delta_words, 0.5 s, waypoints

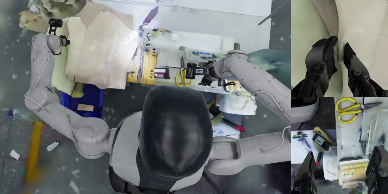R 263 961 178, -25 97 3, 14 1 99, 84. L -480 1174 426, 4 92 38, 100 -1 -7, 9. Camera 1516, -1 100 8, 100 1 0

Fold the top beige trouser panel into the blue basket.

R tipaway 0 open 1 L right 18 up 134 near 32 tipaway 8 cw 7 tipright 1 close 9
